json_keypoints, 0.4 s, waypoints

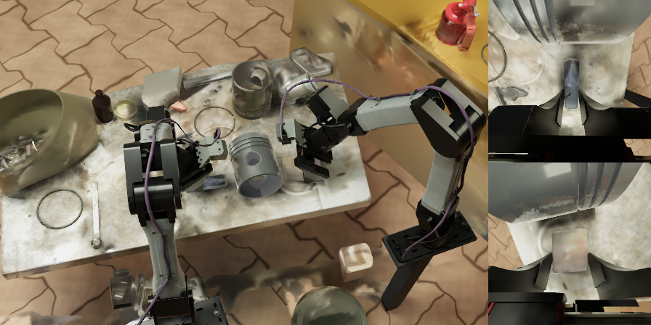R 286 -113 21, 17 55 -82, 94 -33 -2, 78. L 331 154 24, -11 -62 -78, -99 14 3, 31. Camera -417 322 1273, 51 -20 -84, -35 -94 1
{"right": {"points": [265.2, -179.0, 119.0, 239.8, -97.1, 21.8, 332.1, -129.6, 19.6]}, "left": {"points": [344.2, 228.2, 117.7, 306.3, 157.5, 25.0, 356.4, 150.5, 23.7]}}

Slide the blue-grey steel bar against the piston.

{"right": {"points": [274.4, -168.2, 128.9, 252.8, -85.8, 35.4, 330.2, -105.2, 34.4]}, "left": {"points": [343.3, 229.9, 121.8, 313.7, 157.0, 29.5, 348.1, 152.3, 28.8]}}
